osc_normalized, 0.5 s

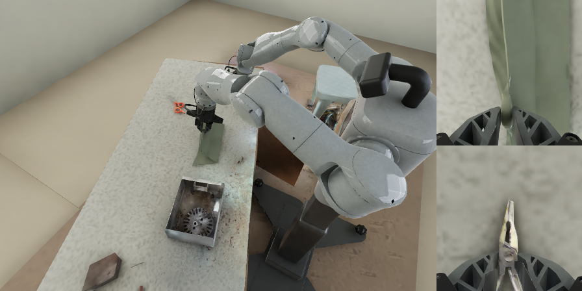R 547 -349 14, 14 5 -99, 29 -96 0, 19. L 542 -7 75, 11 3 -99, -95 -28 -12, 9. Camera 128 572 853, 32 -54 -78, -86 -51 0

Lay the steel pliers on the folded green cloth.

[0.000, 0.000, 0.000, 0.000, 0.000, 0.000, 0.84, 0.094, 0.041, -0.242, 0.031, -0.115, 0.000, 1.00]
